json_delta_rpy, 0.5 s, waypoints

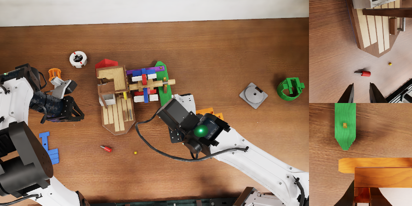R 252 -75 152, 42 -4 -91, 13 -99 11, 10. L 302 263 121, -3 -54 -84, -9 -83 54, 17. Camera 19 32 914, 37 -2 -93, -4 -100 0

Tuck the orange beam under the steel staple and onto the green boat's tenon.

{"right": {"position": {"x": 59.3, "y": 107.6, "z": -38.0}, "rotation": {"roll": -1.2, "pitch": -5.4, "yaw": -0.8}, "grip": 0.00}, "left": {"position": {"x": -0.2, "y": 0.1, "z": 0.1}}}
